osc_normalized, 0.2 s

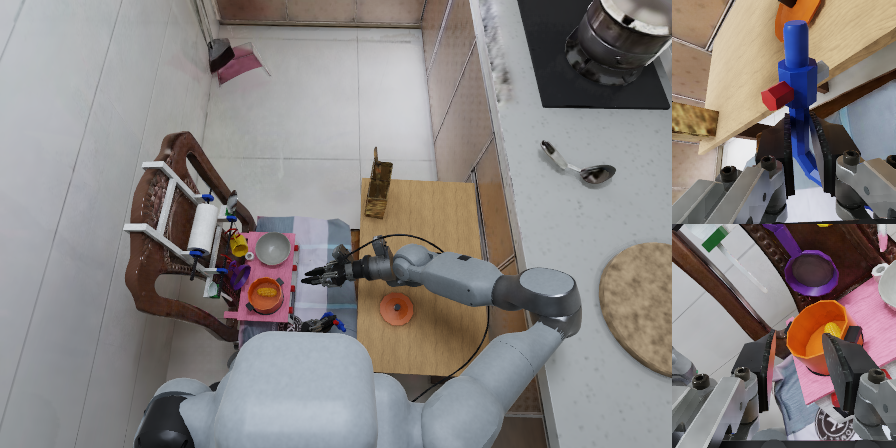R 370 59 275, -8 92 -38, 78 -18 -59, 34. L 283 -21 157, 59 -68 -44, -62 -3 -79, 12. Camera 28 -34 1420, 41 2 -91, 5 -100 1

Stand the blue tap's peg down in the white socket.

[0.030, -0.102, 0.069, 0.146, 0.136, -0.081, 0.32, 0.089, 0.007, 0.151, -0.206, 0.052, 0.065, 1.00]
